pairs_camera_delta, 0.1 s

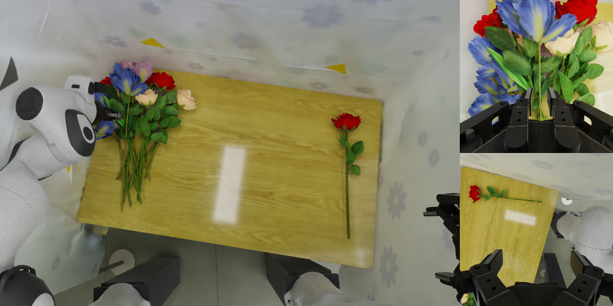R 319 140 498, 0 20 98, 8 98 -20, 85. L -354 -114 985, 18 -4 98, 98 12 -17, 20. Camera 1112, 0 -20 -98

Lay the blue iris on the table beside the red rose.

R: position x=+0 y=+0 z=+0 | L: position x=+1 y=-1 z=+2 rotation rx=+0.0 ry=-0.1 rz=-0.1 grip=+1
